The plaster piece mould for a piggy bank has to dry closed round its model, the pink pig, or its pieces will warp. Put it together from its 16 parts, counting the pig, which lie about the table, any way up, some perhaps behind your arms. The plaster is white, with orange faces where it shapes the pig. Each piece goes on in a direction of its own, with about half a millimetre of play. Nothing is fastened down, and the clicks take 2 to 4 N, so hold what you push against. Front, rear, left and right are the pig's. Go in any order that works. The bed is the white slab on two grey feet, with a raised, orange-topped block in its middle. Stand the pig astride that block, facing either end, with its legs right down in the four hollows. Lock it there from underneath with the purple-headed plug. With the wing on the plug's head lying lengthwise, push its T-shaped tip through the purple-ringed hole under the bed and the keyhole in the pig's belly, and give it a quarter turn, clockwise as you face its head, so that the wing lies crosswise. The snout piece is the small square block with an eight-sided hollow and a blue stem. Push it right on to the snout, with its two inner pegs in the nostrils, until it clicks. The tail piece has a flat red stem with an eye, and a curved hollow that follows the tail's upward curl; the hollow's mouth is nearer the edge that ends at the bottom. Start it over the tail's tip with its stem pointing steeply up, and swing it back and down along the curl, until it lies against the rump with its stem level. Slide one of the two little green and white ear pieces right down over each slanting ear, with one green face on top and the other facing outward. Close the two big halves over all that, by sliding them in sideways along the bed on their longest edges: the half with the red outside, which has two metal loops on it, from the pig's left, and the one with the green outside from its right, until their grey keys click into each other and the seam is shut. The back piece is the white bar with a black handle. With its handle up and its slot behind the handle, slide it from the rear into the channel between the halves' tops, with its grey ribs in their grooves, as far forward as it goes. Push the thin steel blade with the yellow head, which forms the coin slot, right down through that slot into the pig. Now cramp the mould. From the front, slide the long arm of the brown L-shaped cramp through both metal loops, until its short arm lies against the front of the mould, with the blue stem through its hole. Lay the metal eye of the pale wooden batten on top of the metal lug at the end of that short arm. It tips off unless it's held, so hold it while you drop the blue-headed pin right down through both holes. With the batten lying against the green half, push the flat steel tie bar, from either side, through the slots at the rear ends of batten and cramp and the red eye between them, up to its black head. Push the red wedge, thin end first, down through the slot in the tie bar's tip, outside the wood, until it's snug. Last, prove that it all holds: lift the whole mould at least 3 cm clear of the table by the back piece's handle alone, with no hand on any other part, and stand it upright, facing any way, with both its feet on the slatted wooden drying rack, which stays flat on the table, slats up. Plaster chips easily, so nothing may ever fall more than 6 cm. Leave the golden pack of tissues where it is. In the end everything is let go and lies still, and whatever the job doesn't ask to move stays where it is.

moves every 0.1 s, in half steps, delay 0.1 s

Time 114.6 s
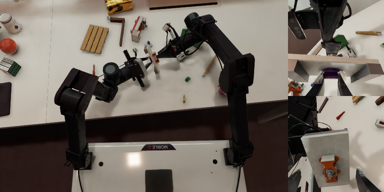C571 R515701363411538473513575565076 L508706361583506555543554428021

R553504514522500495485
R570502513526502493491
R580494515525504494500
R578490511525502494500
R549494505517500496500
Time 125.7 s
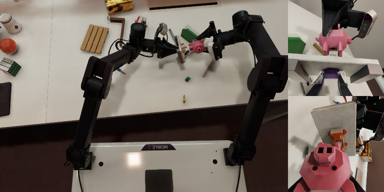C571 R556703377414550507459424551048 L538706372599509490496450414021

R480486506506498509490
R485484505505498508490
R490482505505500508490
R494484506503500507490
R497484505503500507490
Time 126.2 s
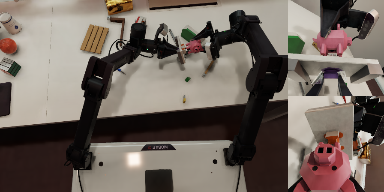C571 R554703378413550506459423549048 L539706372599510489496449414021

R495484504503500507490
R496486502503500507490
R498490503
R499492502
R499494502
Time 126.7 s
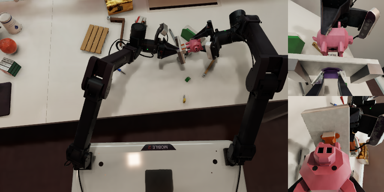C571 R553702378412547507461421548048 L539706372599510489496449414021

R499496502
hold
hold
hold
R502496501516498505490
R502496501531494510490
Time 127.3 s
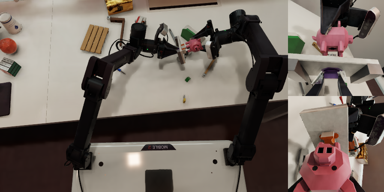C571 R553701378412546507462420547048 L539706372599510489496449414021

R502496504528494508490
R501496506514496504490
hold
hold
hold
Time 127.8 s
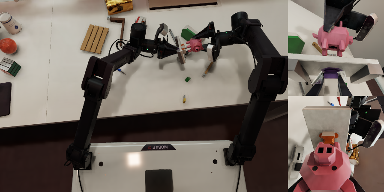C571 R554701378410542511465414537048 L539706372599509489496449414021

hold
R497504501
R494504501
R490506501503500499490
R490506501
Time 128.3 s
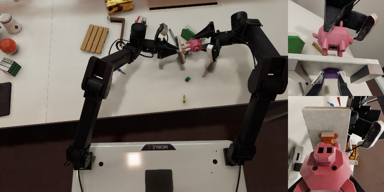C571 R553701378410541510464414535048 L539706372599509489496449414021

R489506498
R489500498
R494500499
hold
hold
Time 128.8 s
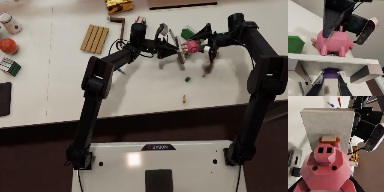C571 R551702378409541510465413535048 L539706372599509489496449414021

hold
L500502500515494502490
L500502500528488504490
L502500501523490505490
R499496502 L503494502513494501490
R497496501 L502494501
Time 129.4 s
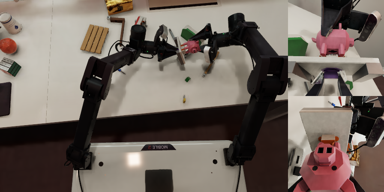C571 R551702378410542511464414535048 L538707372599512495500460409021

L502496501
L503496499
L501496498
L501496498
hold
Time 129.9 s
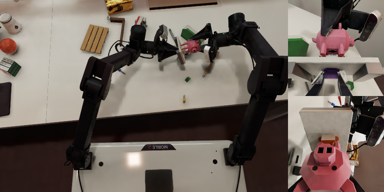C571 R551702378410542511464414535048 L538707372599512496501460408021

hold
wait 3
R496500502499498497490
R493502503500496493490
R488506500499496494490
R484512495 L501504498
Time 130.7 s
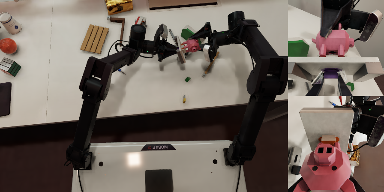C571 R550701378411545510461415535048 L538706372599512497502461408021

R486512496 L502504497
R489510498 L501504498
R492506497
R496504500
hold
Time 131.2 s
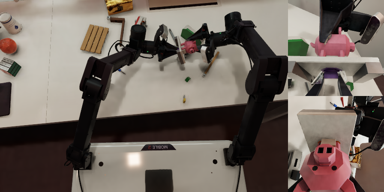C571 R548703378411545509461415535048 L538706372599513496502460408021

hold
hold
hold
hold
hold
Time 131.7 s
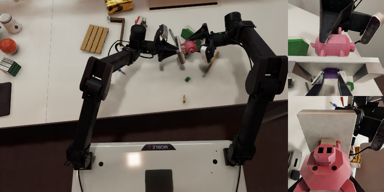C571 R548703378411545509461415535048 L538706372599512496501460408021

R496500500
R496500500 L501500498515496502490
L501502498530490505490
L503500499540484508490
L505498503542484508490
L505500503542484508490
L504498500542484508490
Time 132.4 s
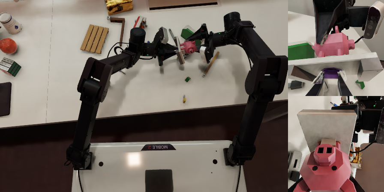C571 R548703378411545509460415535048 L538707372598516508511486402021

L504498500544482509490
L504498500544482509490
L504498500542484508490
L504498500542484508490
L504498500542484508490
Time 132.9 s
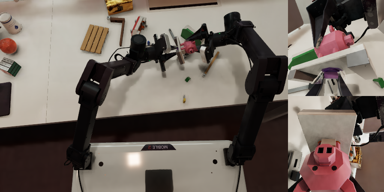C571 R548703378411545509460415535048 L538707373595515525522520405021

L503498499542484508490
L503498499542484508490
L503498499544484509490
L503498499544484509490
L501498498542484508490
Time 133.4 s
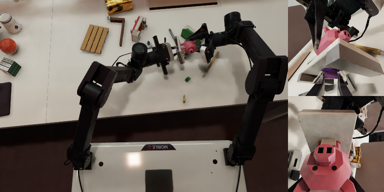C571 R548703378411545510460415535048 L538706373591509541531551420021

L501500498542484508490
L504500498542484508490
L504500498542484508490
L504500498542486508490
R499500497 L502500497542486508490
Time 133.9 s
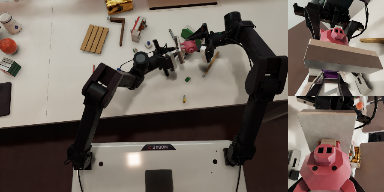C571 R548703378411545510461415535048 L538706374585498553536575445021

R501500498 L502502497541484509490
L502502497528490508490
L502502497513496506490
L502506497
R502504497 L503506495
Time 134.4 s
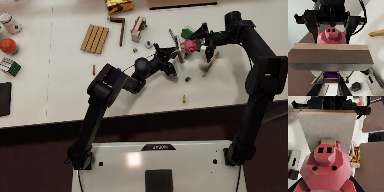C571 R548702378411545510461415535048 L538705374581491557536585462021

R502504497 L503506495
L502506497
L502506497
L502506497
L501506498
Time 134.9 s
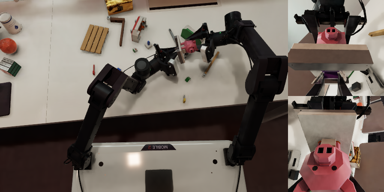C571 R548702378411545509461415535048 L538705373581491557536585462021

L501504498
L501504498
L501504498
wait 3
L501502498498500499514
L501502498498500499511
L500502500498500499509
R501498503 L497496505
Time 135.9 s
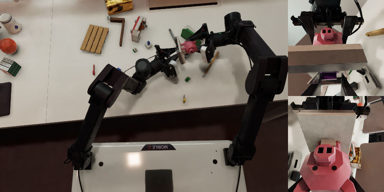C571 R548703377411545509461415536048 L539706372582492556534586462031

R501498503 L497496505
R501498503 L497496505
L487494499
L478492491504498498500
R502498504 L479492492
R509498508 L480492494
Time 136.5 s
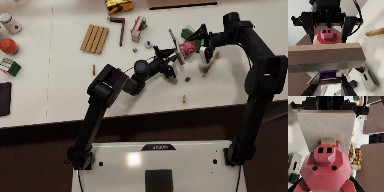C571 R547703377411545507461415535048 L537707371582491556535586462031

R512498507 L477494495
R507498507 L474496496
R504500505 L474498500
L472490504501492498500
L471488505501492498500
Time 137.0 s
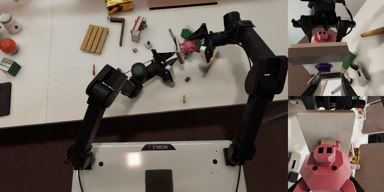C571 R548702378411544509461415535048 L535708367584492554533586461031

L472488506501492498500
L477490507504492498500
L482488510504492498500
L485488512504492498500
L484492514501492498500
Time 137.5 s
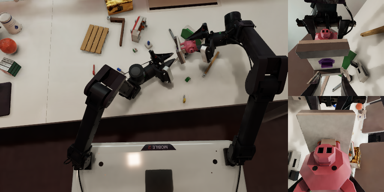C571 R548702378411544509461415535048 L533708366583492555534586461031

L484490514501492498500
L485490512501492498500
L488492511501494498500
L493496507
L495498504
L496498502
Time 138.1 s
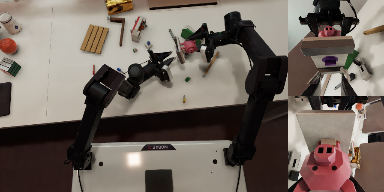C571 R548702378411544509461415535048 L531707368582491557535586463031

hold
hold
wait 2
R518486504498506499490 L501508513488496497493
R537472509498510499490 L502518527474492493493
R553456517501514498490 L504520535468488492495
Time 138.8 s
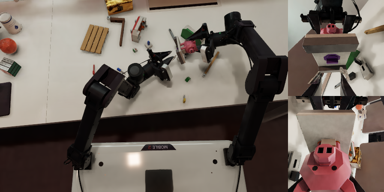C571 R549702378411545509462416538048 L531707370580493559539582459025

R564442521506516499490 L507522535468488492500
R560442521506514499490 L509522531471490494500
R536462511503508499490 L509522534468488492500
R511480502 L509528539462486488500
R498492496 L510530541459484486500
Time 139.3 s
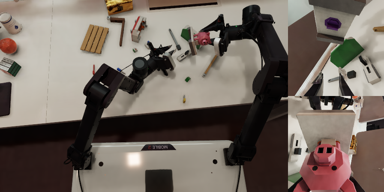C571 R561694382413545519465415540048 L533709380572502569552565444024

R498490499 L507530542459482486500
R500490500 L505528541459480486500
R500490500 L504528538459480486500
R500492500 L502528534462480486500
R500494500 L501528532462478486500
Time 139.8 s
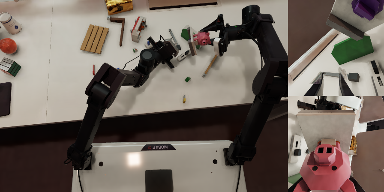C571 R561693382413545519465415540048 L533711389562513577566543439024

L500526531462476486500
L501524529465476485500
L497524527466474486500
L494526525466474486500
L493526522467472484500
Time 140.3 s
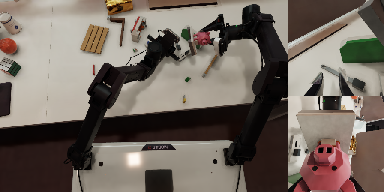C571 R561693382413545519465415539048 L532713396548527583582519446024

L493526519469470485500
L490528515471468486500
L488528511470468488500
L486528508471466489500
L482530506475464491500
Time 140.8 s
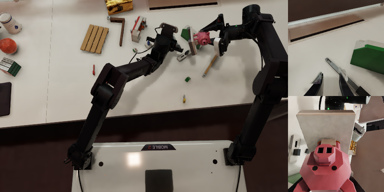C571 R561693382413545519465415539048 L530716400530540587594499467024

L481530500478462491500
L479532496478462493500
L476530492482460496500
L474530489483458497500
L471530482486456500500
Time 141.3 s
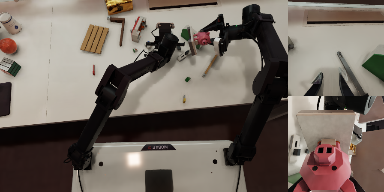C571 R561692382413545519465415539048 L526720400507550586599490498024

L469530478489456503500
L467526474493456507500
L465526469496456510500
L467522463501458513500
L469518462504460517500
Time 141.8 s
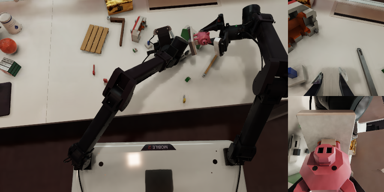C571 R561693382413545519465415539048 L519723395477552582595492532024

L474510458510464518500
R489496495 L480502452512466519500
R485494493497496505490 L492492453518472521500
R482492491496496507490 L497488456520476522500
R480494490495496508490 L508492465515486517500
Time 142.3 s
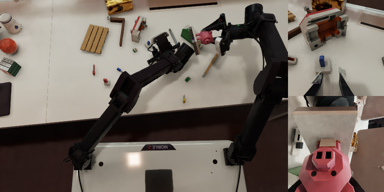C571 R563693383415548522462415537048 L513722389450539577583497555024

R483494489495496508490 L501496479510492514500
R485494490495498508490 L497498493507496511500
R486494492495498508490 L495498497505498510500
R486494492493498507490 L491502499505498510500
R489494491493498507490 L488500500505496510500
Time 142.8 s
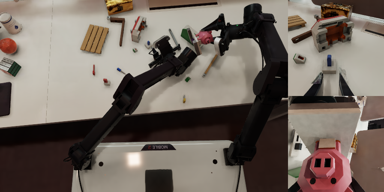C571 R560692382413546519464415538048 L511723387445532577581498559024

L488490504508494510500
R516510505500504496490 L488490504506496509500
R516512505501504494490 L491494504503498507500
R515510507501504494490 L493496500500498507500
R514506508504502493490 L497492498
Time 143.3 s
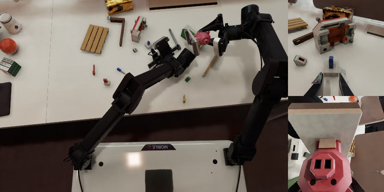C571 R559692381411543517466415540048 L510723388443528578580497560024

R510506506503502495490 L495492497
R507504504 L495496497499498506500
R502504504 L498498496
hold
L498504499
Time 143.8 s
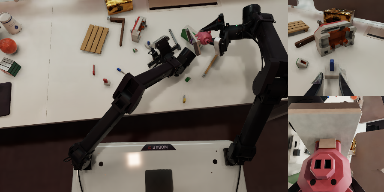C571 R561692382413545519465415539048 L509721388442526577580499560024

L500504500
hold
hold
hold
hold
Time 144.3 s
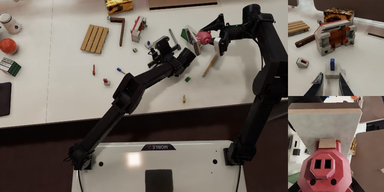C571 R561692382413545519465415539048 L509721388442526577580500560024

hold
L493504512
L483506523
L481508526
L487506520
L492506516
L497510512
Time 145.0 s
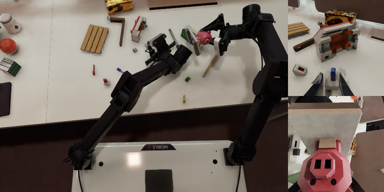C571 R561692382413545519465415539048 L506722392441525576579499561024

L493512515
L490510515
L492508516
L493508515
L498508511
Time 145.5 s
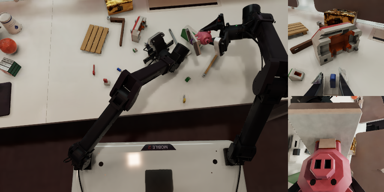C571 R561692382413545519465415539048 L504723395441525576579499561024

L500508507
L502508504
L502508504
L502506504
L502506504
